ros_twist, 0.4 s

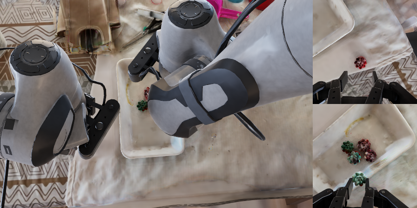R 356 -95 64, 1 0 -100, 79 -61 1, 29. L 293 132 64, 0 0 -100, -84 54 0, 54. Camera 17 -6 849, 40 -5 -92, -8 -100 2

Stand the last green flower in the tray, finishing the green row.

right_twist: {linear: {x: -0.003, y: 0.020, z: -0.035}, angular: {x: 0.00, y: 0.00, z: 0.01}}
right_gripper: {position: 0.018}
left_twist: {linear: {x: 0.001, y: -0.001, z: 0.000}, angular: {x: 0.00, y: -0.01, z: 0.00}}
left_gripper: {position: 0.054}
